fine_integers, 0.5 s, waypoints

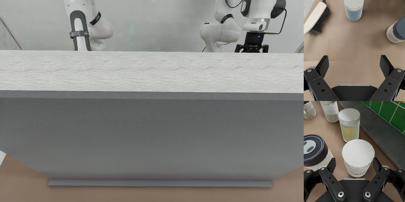R 555 -198 107, 39 70 -59, 87 -49 -1, 87. L 372 448 273, 47 0 -88, 0 -100 0, 88. Camera 1055 -30 879, -60 0 -80, -1 100 1
55470,-19765,10745,-21201,-12377,-10643,8675,37189,44799,27299,-30461,27,-7532,8760

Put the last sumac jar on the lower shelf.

57665,-17779,8875,-21357,-12426,-10652,8756,37188,44801,27288,-30461,21,-7531,8760
